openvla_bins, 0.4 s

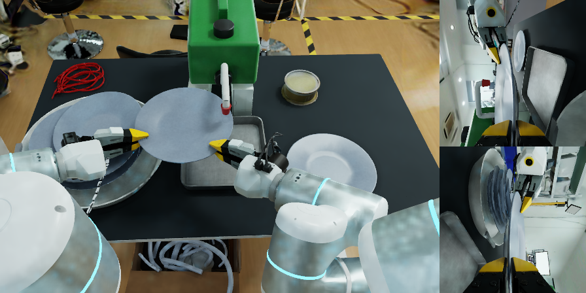R -14 0 886, -81 -28 51, -17 -73 -67, 4. L -186 -23 905, 87 -20 45, -20 69 70, 3. Camera 845, 1 -63 -78

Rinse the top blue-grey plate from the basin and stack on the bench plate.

147 128 132 127 127 126 0 146 129 131 128 127 127 0
